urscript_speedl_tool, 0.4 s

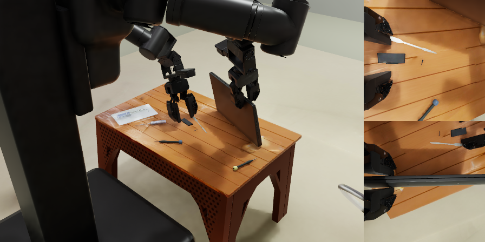R 222 632 1136, 19 93 31, 87 -31 39, 25. L 12 785 1276, 26 90 -34, -80 0 -61, 53. Camera 800, 0 53 85, 100 0 0

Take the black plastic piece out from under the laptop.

speedl(in_tool([0.000, 0.000, 0.000, 0.00, 0.00, 0.00]), a=5) # right
rq_move(199) # right
speedl(in_tool([0.002, 0.000, 0.007, -0.01, 0.00, 0.00]), a=5) # left
rq_move(255) # left
